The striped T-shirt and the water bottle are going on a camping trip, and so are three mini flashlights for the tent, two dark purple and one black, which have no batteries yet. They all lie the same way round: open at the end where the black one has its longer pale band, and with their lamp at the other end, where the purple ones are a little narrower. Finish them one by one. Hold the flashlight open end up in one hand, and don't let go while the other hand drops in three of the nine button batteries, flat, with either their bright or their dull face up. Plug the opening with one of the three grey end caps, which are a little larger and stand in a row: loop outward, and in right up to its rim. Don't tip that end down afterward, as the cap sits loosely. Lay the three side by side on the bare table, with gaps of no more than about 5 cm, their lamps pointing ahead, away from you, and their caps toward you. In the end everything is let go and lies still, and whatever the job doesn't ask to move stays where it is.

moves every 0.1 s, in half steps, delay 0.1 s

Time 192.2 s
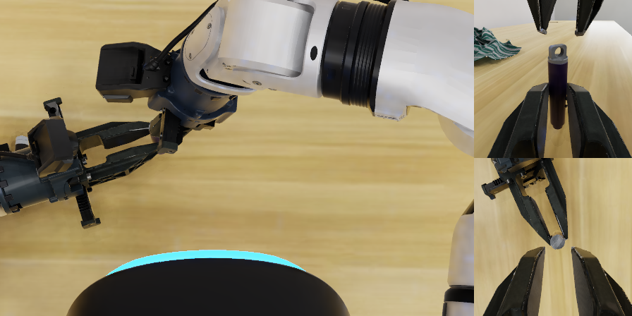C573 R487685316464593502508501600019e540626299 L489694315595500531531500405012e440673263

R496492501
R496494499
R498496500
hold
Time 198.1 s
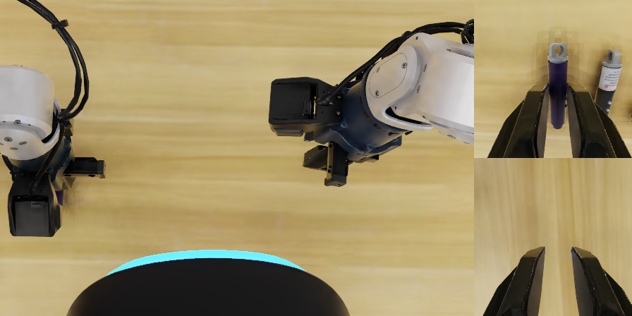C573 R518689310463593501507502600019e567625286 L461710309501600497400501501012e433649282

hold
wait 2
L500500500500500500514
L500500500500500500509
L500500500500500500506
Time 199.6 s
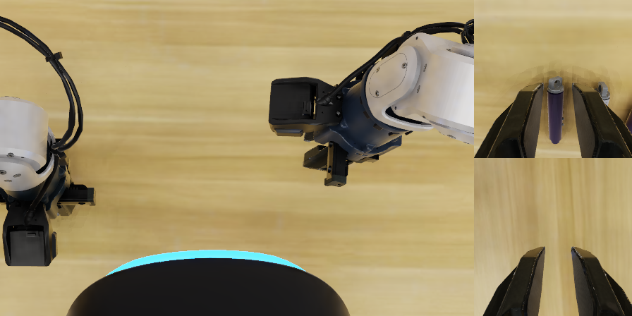C573 R518689310463593501507502600019e567625286 L461711301501600497400501500021e429650278

L506500481
L502502488
L501502494498500500478
L499502494498500500478
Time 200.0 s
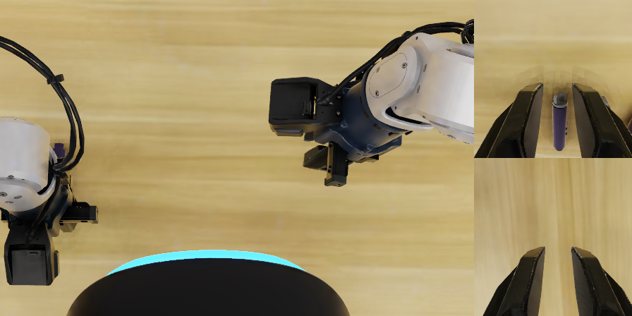C573 R518689310463593501507502600019e567625286 L462710299501600498400501500008e428649276

L499502494498500500492
L499504494
L501502496
hold
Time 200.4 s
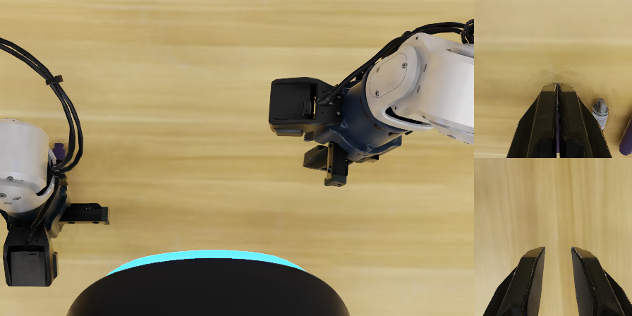C573 R518689310463593501507502600019e567625286 L461711299501600498400501500000e428650276

L502500502
L502500509
L501502515
L501502516
L499484506
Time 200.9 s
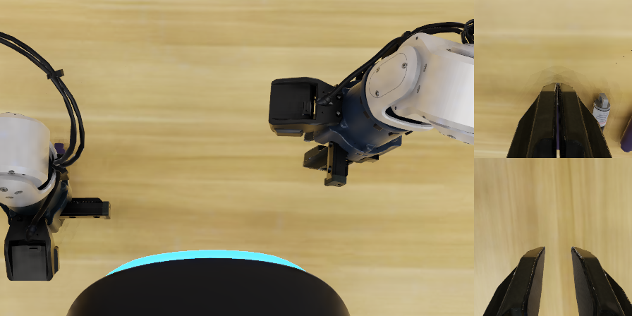C573 R518689310463593501507502600019e567625286 L461711301501600498400501500000e428649276

L501466496
L491452502498500500524
L480448520498500498524
L469450535498500498516
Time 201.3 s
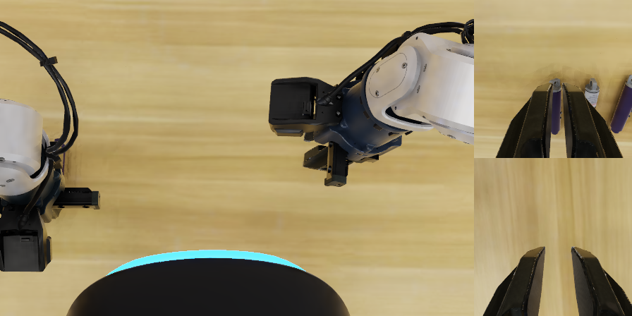C573 R518689310463593501507502600019e567625286 L459704303500600499400500500021e428646277

L460456537
L465466532
L473474525
L485484513
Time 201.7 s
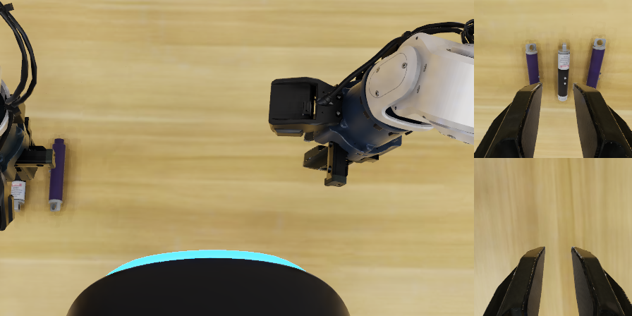C573 R518689310463593501507502600019e567625286 L453698309500600498400500501023e428641279

L495492505
hold
hold
hold
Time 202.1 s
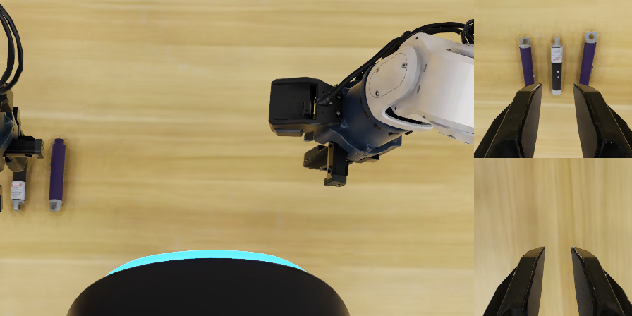C573 R518689310463593501507502600019e567625286 L452697309500600498400500501023e428641279

L502496502
hold
hold
hold
hold
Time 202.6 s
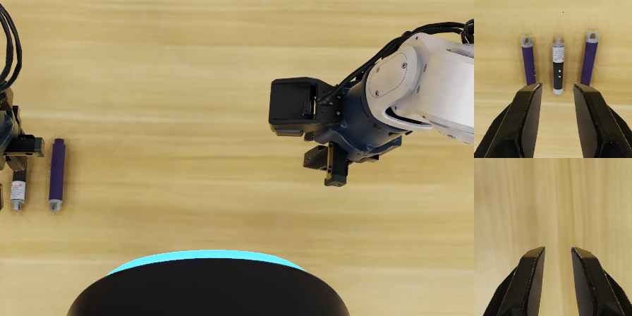C573 R518689310463593501507502600019e567625286 L453697309501600497400501500023e428641279

hold
hold
hold
hold
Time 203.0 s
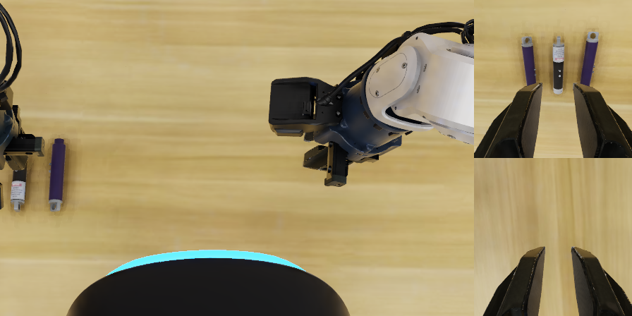C573 R518689310463593501507502600019e567625286 L453697310501600498400501500023e428640279

hold
hold
hold
hold
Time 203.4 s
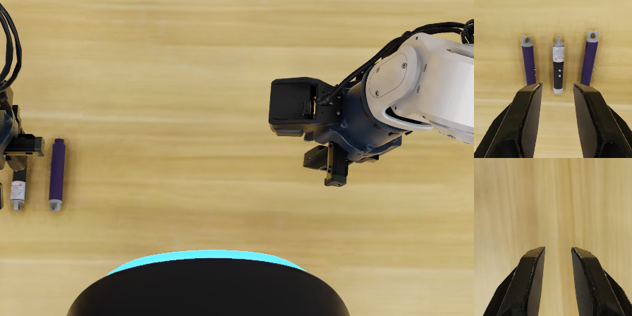C573 R518689310463593501507502600019e567625286 L453697310501600498400501500023e428640279

hold
hold
hold
hold
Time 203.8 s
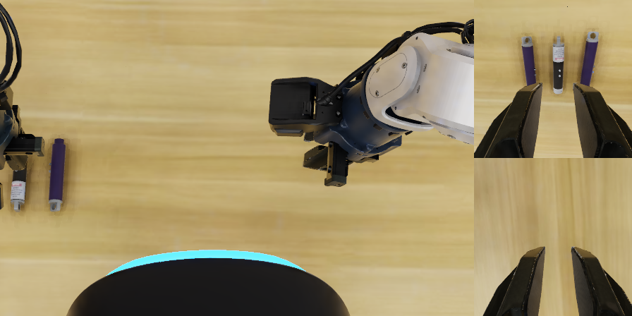C573 R518689310463593501507502600019e567625286 L453697310501600498400501500023e428640279

done
